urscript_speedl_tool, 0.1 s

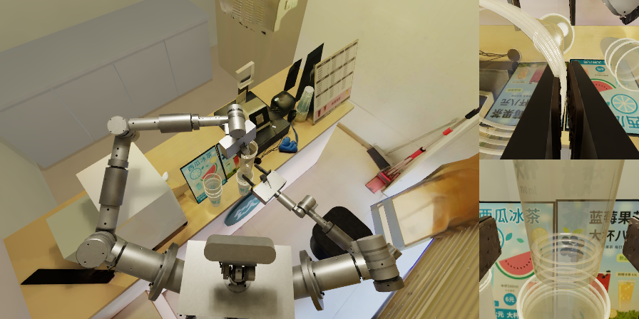R 76 1060 569, -72 0 69, 69 1 72, 78. L 20 901 568, 7 99 7, -75 10 -65, 3. Camera 1362, 2 86 51, 100 -2 0

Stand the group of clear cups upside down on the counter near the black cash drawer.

speedl(in_tool([0.005, 0.006, 0.027, 0.00, 0.00, 0.00]), a=5) # right
rq_move(0) # right
speedl(in_tool([0.000, 0.000, 0.000, 0.00, 0.00, 0.00]), a=5) # left
rq_move(253) # left
